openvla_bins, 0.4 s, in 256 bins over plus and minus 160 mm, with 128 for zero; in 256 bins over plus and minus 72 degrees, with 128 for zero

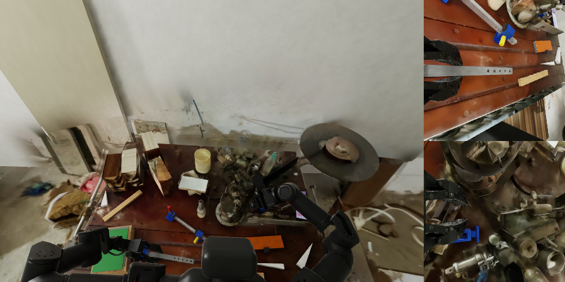R 235 362 1237, -13 39 91, 94 -24 24, 26. L -251 559 1060, 67 51 54, -15 81 -57, 20. Camera 1226, 1 -68 -74

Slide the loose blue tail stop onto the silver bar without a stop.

139 128 127 121 126 123 75 128 128 128 128 128 128 0
